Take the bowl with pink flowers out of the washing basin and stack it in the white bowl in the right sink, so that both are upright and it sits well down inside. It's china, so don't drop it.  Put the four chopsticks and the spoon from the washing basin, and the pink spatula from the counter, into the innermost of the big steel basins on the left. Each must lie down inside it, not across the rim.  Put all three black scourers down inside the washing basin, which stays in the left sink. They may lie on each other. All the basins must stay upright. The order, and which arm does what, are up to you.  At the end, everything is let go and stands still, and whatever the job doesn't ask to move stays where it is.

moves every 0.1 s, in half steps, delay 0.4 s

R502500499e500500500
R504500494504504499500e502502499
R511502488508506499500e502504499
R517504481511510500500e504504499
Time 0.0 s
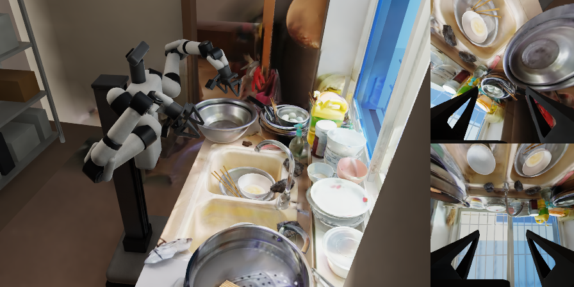C534 R488665513580559487514502599090e398686486 L521680616533594496445523580089e449654688

R521502476515514501500e508506497
R524504470517516500500e510508499
R528508460519520500500e510512499
R532512457522522501500e510512499
R535516456524522502500e512512498
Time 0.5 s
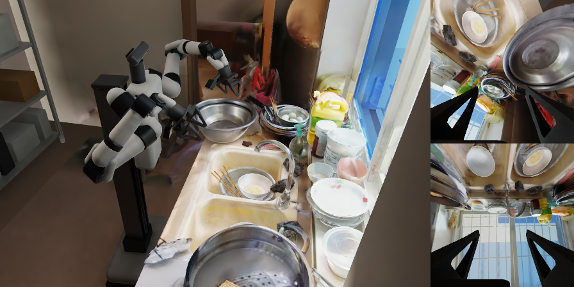C534 R491667511578561488518497598090e399687486 L521680616533594496445523580089e449654688

R536518453524524502500e516514498
R540524452527528503500e516516498
R542530451527528505500e519518500
R542538451527528505500e519518500
R543542453529530505500e520520502
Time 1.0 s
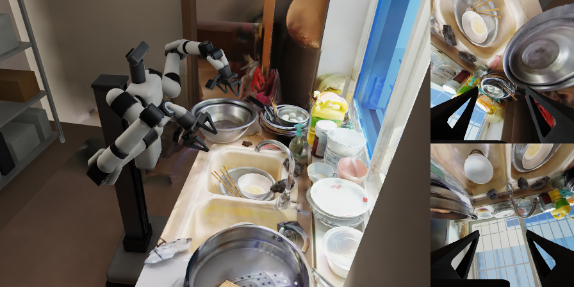C534 R499672502574566487534480592090e402690485 L521680616533594496445523580089e449654688

R544550461530530506500e522520501
R546556467529530509500e526520501
R546560473527528510500e529520503
R544564480527528510500e529522505
R542568487526528512500e530522506
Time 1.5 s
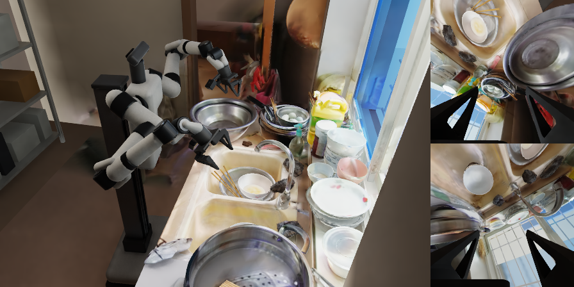C534 R510683491566574488556462573090e407694485 L521680616533594496445523580089e449654688

R542572498524526513500e532520506
R541572509522526514500e532520508
R539572520522524514500e533520510
R536570530519522512500e534518511
R532566535515520514500e534516511
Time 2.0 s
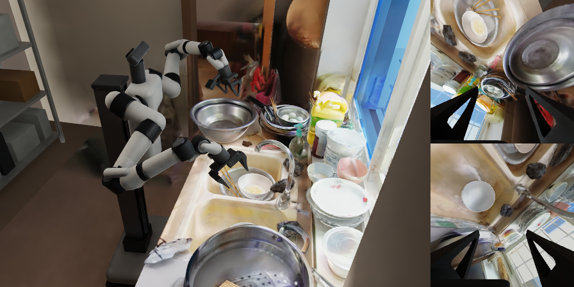C534 R522703487554584493576455547090e414699486 L521680616533594496445523580089e449654688

R529564547515518514500e536516513
R526560555513518512500e537514515
R522556562510516511500e535512515
R518550568508512512500e535510515
R515542571506510511500e536508517
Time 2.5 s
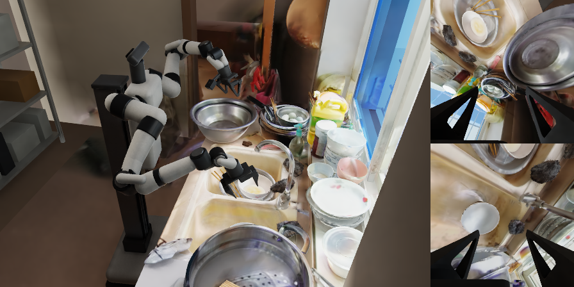C534 R531724496541591499588460524090e422704488 L521680616533594496445523580089e449654688

R511536573505510509500e536506517
R506530576505508507500e533506516
R503526573502508506500e531504517
R498522573500506506500e531502517
R496516572499504504500e529502517
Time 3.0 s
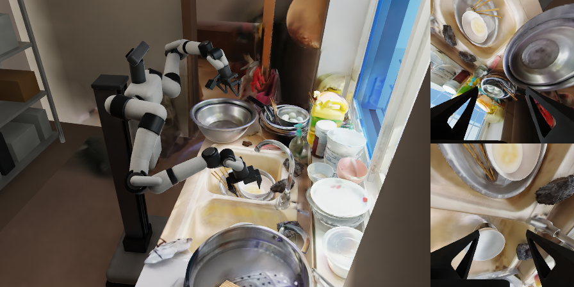C534 R534739514531595502594469511090e430707492 L521680616533594496445523580089e449654688

R494512568e527500516
R491508565501504502500e524498515
R491506558e524498513
R490502555e522498514
R488502549497500499500e517498511
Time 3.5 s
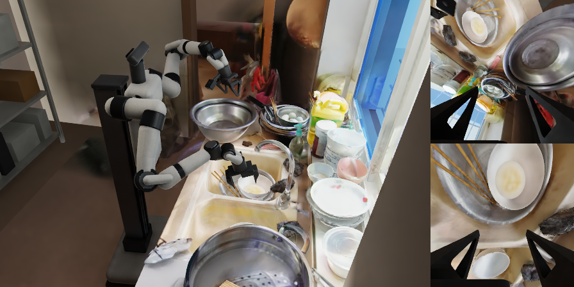C534 R533747534526597502596474507090e437708496 L521680616533594496445523580089e449654688

R487500543e517498511
R489498536e514498510
R491498529e513496506
R493498522e510498505
R495498515e508498504
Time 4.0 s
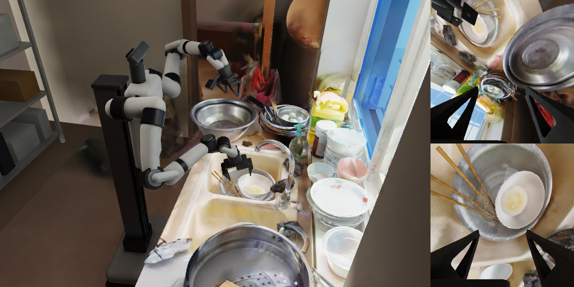C534 R529750549525597501596474507090e441707499 L521680616533594496445523580089e449654688

R499498509e505498502
R499498504e503500501
hold
hold
hold
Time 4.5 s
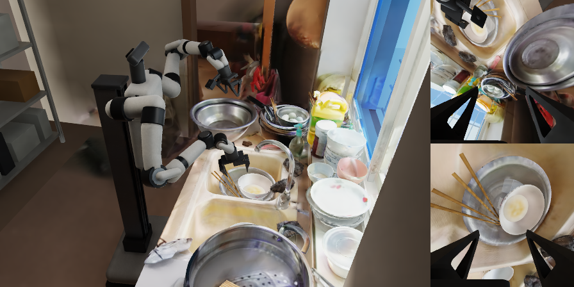C534 R526750555526597501596474507090e443707500 L521680616533594496445523580089e449654688

hold
hold
hold
hold
hold
L503500501e500500500
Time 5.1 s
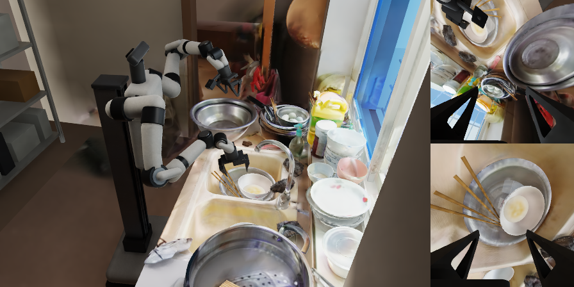C534 R526750556526597501596474506090e444707501 L521680616533594496445523580089e449655688

L510496509499498498500e498502501
L520490521498496494500e497504503
L533486533497494492500e494508506
L541478538496492489500e494510506
L548476547493490487500e494512506
L552478556493490487500e493516509
L554478564495490485500e494520508
L556482569495488485500e494522508
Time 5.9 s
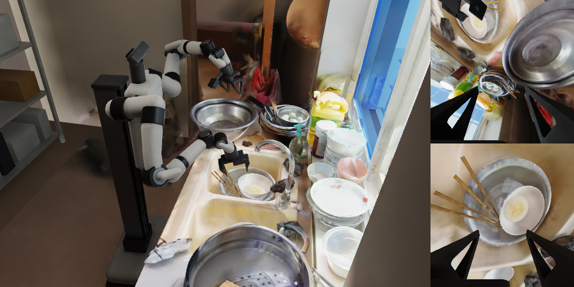C534 R526750556525597501597475506090e444707501 L525679621535593496443525578089e448656689

L555490572493488487500e498526507
L554496570494490489500e502528506
L552498564496494489500e506532504
L552498556495496487500e508534499
L551510548496496489500e514534497
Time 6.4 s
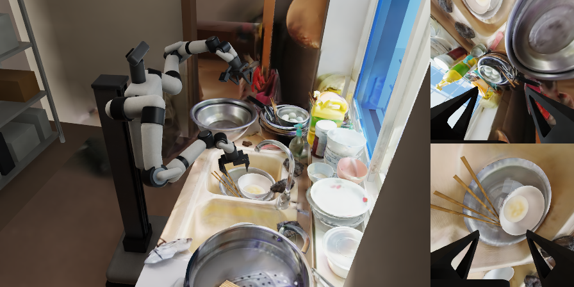C534 R526750556525597501597475506090e444707501 L538676636545589496439534572089e447660691

L547530536497500492500e519536493
L545538520501504496500e524536489
L544542504501508497500e529532486
L543544483501512497500e534530482
L539546467505516496500e537528478
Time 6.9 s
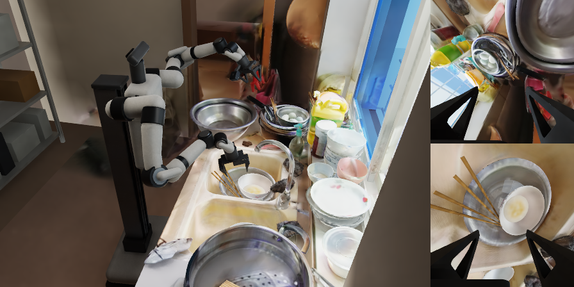C534 R526750556525597501597475506090e444707501 L551681651551586497438539568089e449668691

L534548448508520497500e540524475
L530548434508524499500e542520470
L526546423511526500500e546516467
L521542414513528500500e545510465
L514536408514530497500e543506466
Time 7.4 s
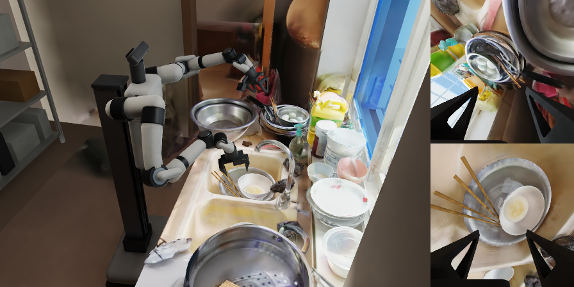C534 R526750556525597501597475506090e444707501 L561695649551586495445536575089e457676686

L509532410516530497500e540502464
L503530412516530498500e539500465
L500526417516530498500e537498466
L499520424516528497500e531496468
L496516434513524495500e526494472
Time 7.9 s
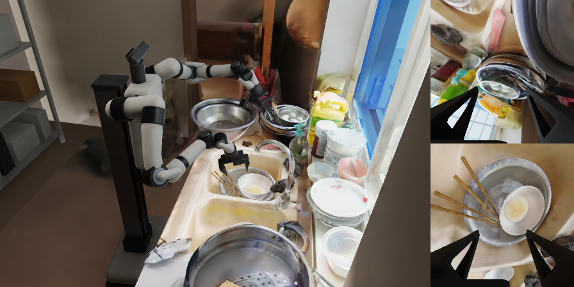C534 R526750556525597501597475506090e444707501 L565709628548587494465525590089e467680679

L493514443511522496500e521494476
L495512457512518498500e519494481
L498508469510512499500e516494484
L498504482506508498500e507496491
L500500494e503498497
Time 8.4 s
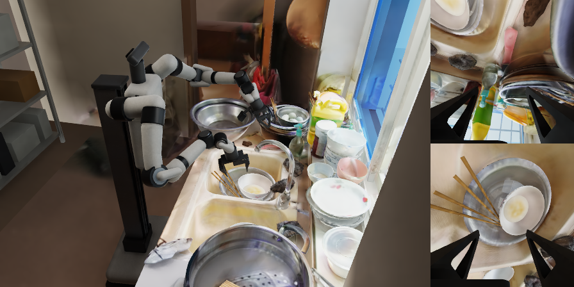C534 R526750556525597501597475506090e444707501 L563717609548588495489512599089e475679671

hold
hold
hold
hold
hold
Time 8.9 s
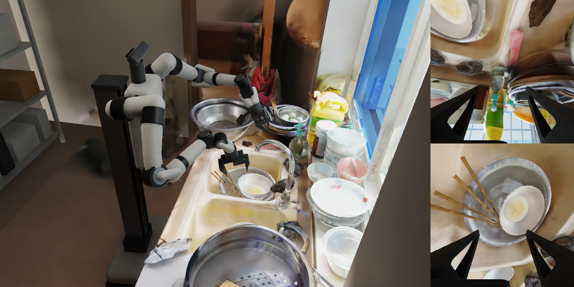C534 R526750556525597501597475506090e444707501 L563718604549587496496507600089e478679668

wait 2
R504522499499500498460 L511528502500498500460
R508546499499500498460 L523554505500494500460
R510568499499498498460e500506506 L528578507499492503474
R509574501500498500476e501508510 L527588503497494503494
R510560503500498500492 L520588510499494503500
R511544507 L512586511499492503500
R507538508 L487576524498494501500
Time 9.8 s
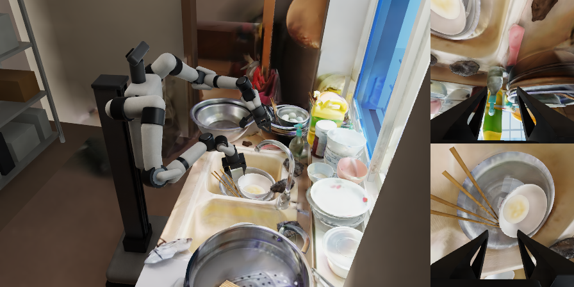C534 R528755555527596500596473505047e444709502 L567724605550587498494506600050e478681666

R506536504 L467566533498494501500
R502522506502500499470 L468550530
R499508504502498499470 L482536521
R501500504502498499485 L492524507
L498520501
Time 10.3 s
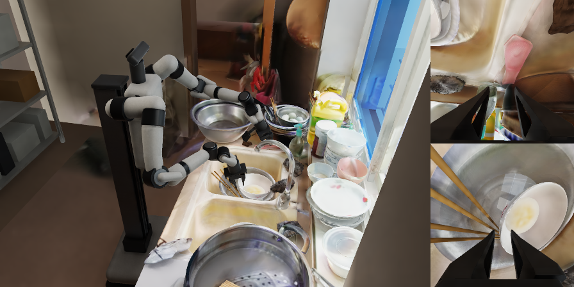C534 R530768555527596499596473506030e444711505 L569744609549587499489507599047e477690662

L500512494499500498460
L497510486498500501460
L500504487498498501468
L498504494499498503472
L497506499501500502472
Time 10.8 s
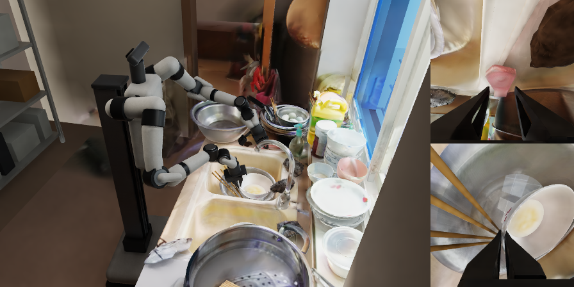C534 R530770555526597500596474507006e444712506 L566751612549587500488506599040e473693665

L497506503501500502472
L496504501
L497506503
L497504503
L497504503
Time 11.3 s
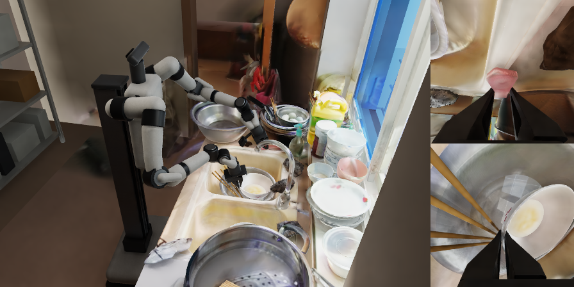C534 R530771555526596500596474507006e444712505 L566752610550587499488507599029e474694664

L498504501
hold
L498504501
L499504503
L499504503
L498504501
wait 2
R497470499 L506478481
R496440499 L511454460
R490404501 L510414437
R491384499 L510378426498500494490
R477390476e509424442 L506354451497504492490
R462406454e492410429 L498350471498510494490
R452424430 L467384527503516497490
R449434422 L442412569503520497490
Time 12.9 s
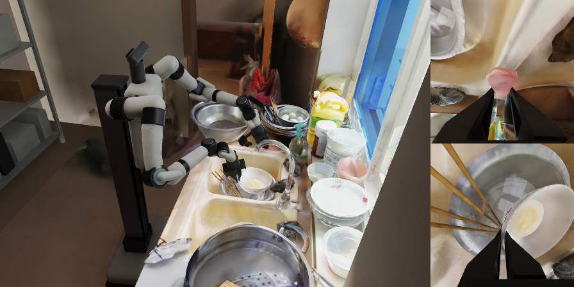C534 R528759556525597501597475507006e443707501 L566745604546589502487505599029e476691662

R455452410 L418446593504518501490
R458470398 L412464595504516501490
R476470377493504498496e448322466 L415474585504518501490
R499470371491504493496 L421480583504518501490
R495490379 L430494578505516502490
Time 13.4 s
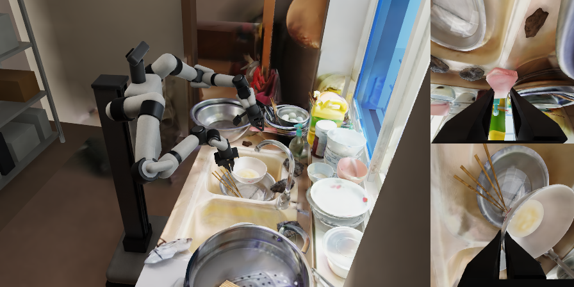C534 R517738543526596503596473507006e438686486 L556719606545589495501505600029e474677671

R492504380 L436504571505516502490
R497512378 L443510567505516502490
R502514380 L447512567506516500490
R502514387 L444530575506518500490
R502514391 L432550583508522504490
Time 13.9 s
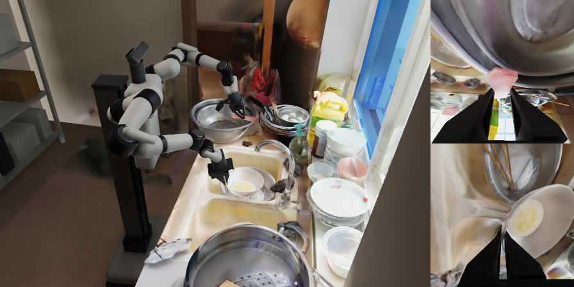C534 R512734517526596502596474507006e427651478 L535716626541591489516505599029e455654688

R503510412 L441572572508524504490e481476490
R502508434 L457582551505528502490e500520506
R501502472 L486574514498522501490
R502500493 L506560494499516498490
R503496501 L510544481497510497490
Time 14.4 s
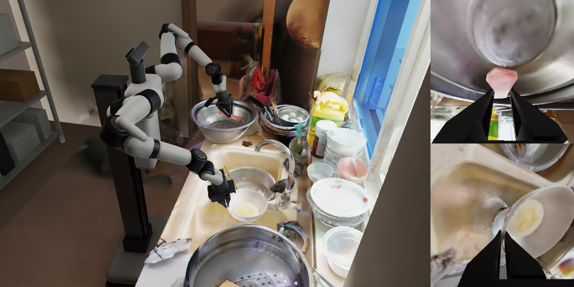C534 R512738488526597501596474506006e423644479 L519727647535593487532501595029e444631685

R503496501 L509534484497504497490
R504496501 L511512488497502497518
R504496501 L506502487497502497518
R502496499 L507494489499502496516
L509490490
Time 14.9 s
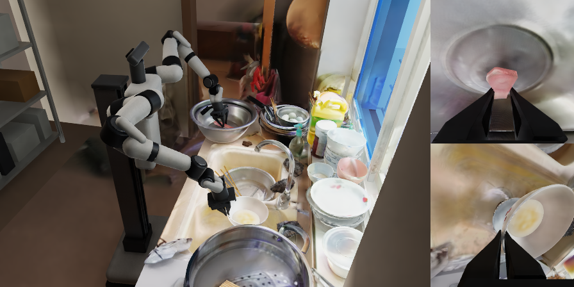C534 R512740482526597500597475506006e423644479 L514745652530594485544501590029e446639687

L509490490
L509490490
L508492493
L504496494
L502496495
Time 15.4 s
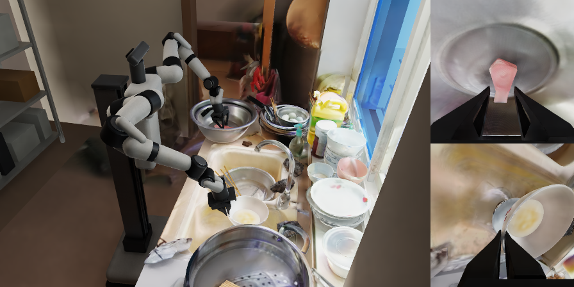C534 R512739482526597500596474506006e423644479 L514747652530594484544501590045e447641688

L503496497
hold
hold
hold
R497518480 L494464502
R496534459 L489430506501502502500
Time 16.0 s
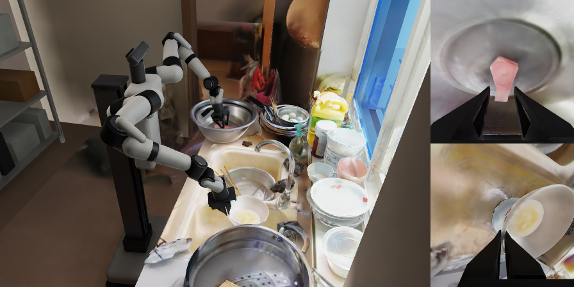C534 R512739482526597500596474506006e423644479 L515746651531594484544501590045e446640687

R493554443 L486390507504508505516
R490564448 L480376503507512508516
R494570477 L493394451507514508509
R499572492 L510418409507514508500e512544523
R499556503 L509458389501512508500e542594536
R499538504 L513480393498510505500
R501524497 L525484402499510503500
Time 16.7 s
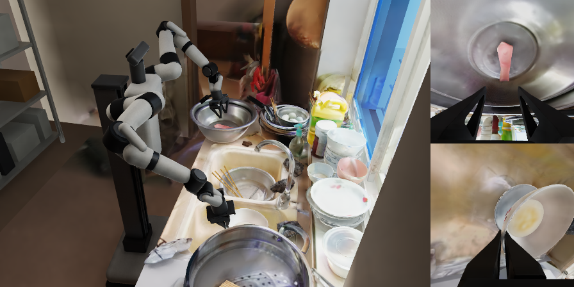C534 R511749472526597500596474506006e424650478 L512725650527595485550499586059e442628684

R501524496 L520488400499510504500
R499516498500500500514 L520494393499510504500
R497510499500500500514 L515502387501512508500e592556448
R501504496500500500511 L519514374503514508500
R495508498 L520526364502516506500
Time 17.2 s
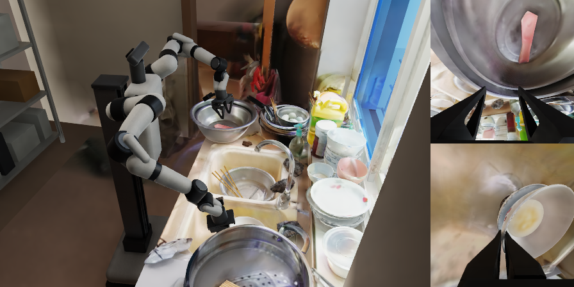C534 R511759472526597501596474506006e426658477 L515716627521597488558497582059e453645686

R492508496 L513544362503516508500
R492508496 L511556369503514509500
R492508496 L507570375503514509500
R495506498 L502580380503514508500
R496506501 L499586390505514509500
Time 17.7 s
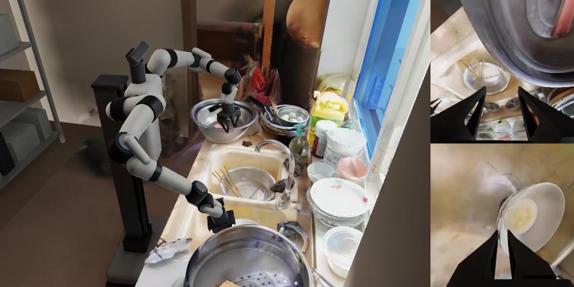C534 R512759472527596501596473507018e426659477 L520721598514599491565498576059e476660671

R496504501 L493592396506514511500e528558382
R496504501 L493576407503512509500
L490560417501512508500
L491548438501508508500
L493538450501506508500e499514437
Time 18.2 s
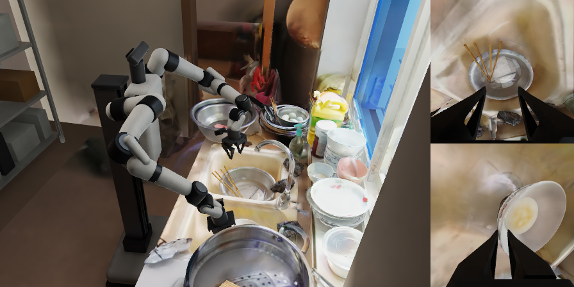C534 R512760472527596501596473506018e426659477 L524739570508600494573498569059e490674644

L492530460500504506500e499502449
L495526468501504504500
L493516479
L490510491
L494504500
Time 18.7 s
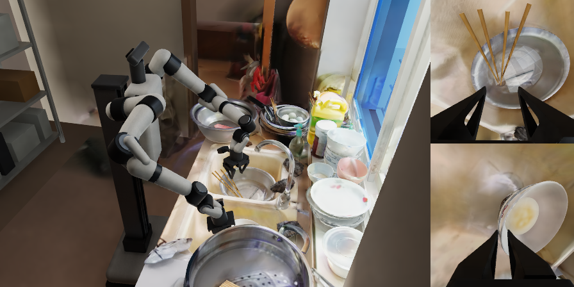C534 R512760472527596501596473506018e426659477 L525753554503600497577499564059e492683623

L494504502
L495504504
L495504504
L496504501
L496502501
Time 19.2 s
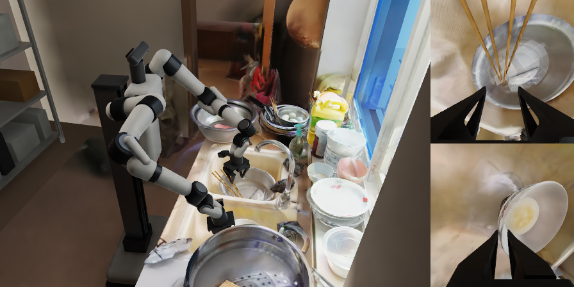C534 R512760472527596501596473506018e426659477 L525755550504600497579499562059e491684618

hold
hold
hold
hold
R494472500498498501500 L500520500496500501500
R487444498497496499500 L502542499495500504500
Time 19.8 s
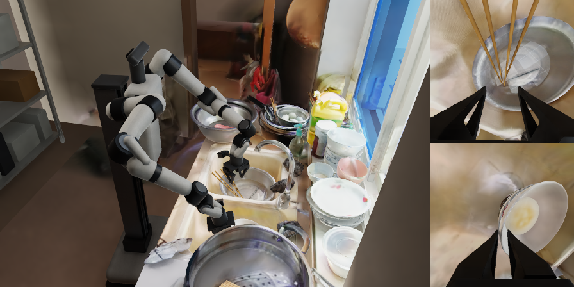C534 R512760472527596501596473506018e426658477 L524755551502600497578500562059e491684618

R499438496486480496540 L497554499498500505500
R518446491474464492540 L490548491496502508500e495508485
R548456504471454491540 L493540487494500506500e502484487
R574456510471454491540 L509536497
R599452510471456491528 L510536499497500499500
R604458512475458494512 L500540494497502503500
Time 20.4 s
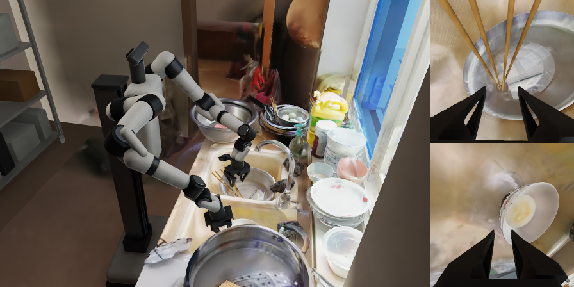C534 R510752471527596496595474518041e425653477 L524763552499600495578504562059e489691616

R604462512474458492500 L497536492e501478472
R603462517474456492500 L497532492e501474472
R595466515474458492500 L494504502502502499463
R590464515476460492500 L491484510504502501463
R580466516480462492500 L482484521508502504477e508480516
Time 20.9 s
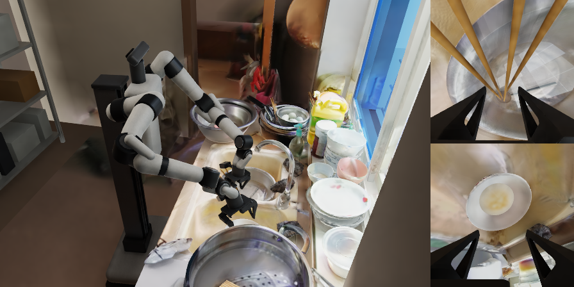C534 R530742472536592484577481561090e431661478 L525774551496600492578508563059e489689613

R576464518482466491500 L485492529508502504500e508478516
R562468514487472492500 L492488526507502502500
R551472514492478494500 L492486526507500502500
R531482508497488497500 L490492514504500501478
R515486507 L498498505502502499478
